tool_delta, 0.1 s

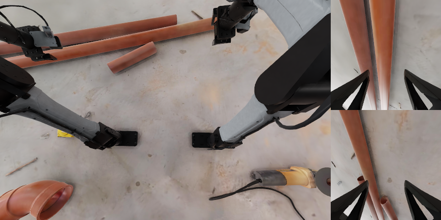R 215 414 409, -6 93 36, 12 37 -92, 77. L -540 444 357, -9 94 34, 21 35 -91, 75. Camera 549, -1 99 16, 100 1 0

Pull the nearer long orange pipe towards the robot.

R497499501500501501499 L506494498502503501499
